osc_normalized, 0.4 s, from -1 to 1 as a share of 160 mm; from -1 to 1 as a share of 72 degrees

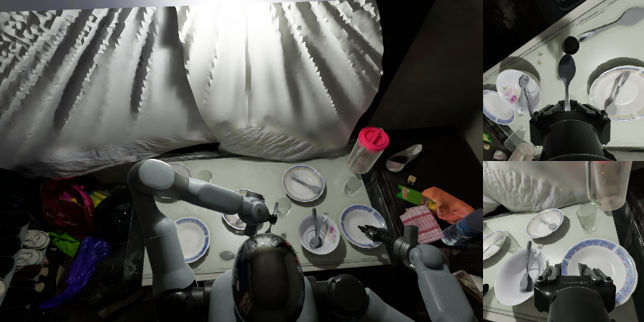R 312 -476 131, 65 33 -68, 16 -94 -30, 35. L 341 -85 168, 20 -33 -92, 42 88 -23, 12. Camera -107 46 1352, 54 -1 -84, -4 -100 -1

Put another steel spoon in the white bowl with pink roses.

[0.000, 0.000, 0.000, 0.000, 0.000, 0.000, 0.29, 0.040, -0.685, -0.038, -0.103, -0.027, 0.003, 1.00]
